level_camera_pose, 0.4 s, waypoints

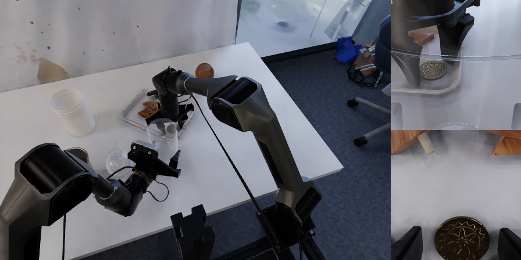R -81 703 529, -1 100 3, 91 -1 41, 55. L -94 665 411, 36 34 87, 92 1 -39, 82. Camera 718, 0 81 59, 100 0 0
R480676382499600503591499541055 L477666353536534587592501461082

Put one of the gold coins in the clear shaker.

R479677382500600502591499540028 L477666353536534587592501461072
